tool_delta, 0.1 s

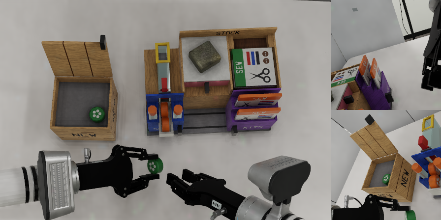R 28 754 96, -68 58 44, 72 63 28, 31. L -27 779 121, 90 40 19, 5 33 -94, 29. Camera 905, 0 96 28, 100 0 0

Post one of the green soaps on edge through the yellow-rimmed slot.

R500500500500500500501 L503502505501502500471
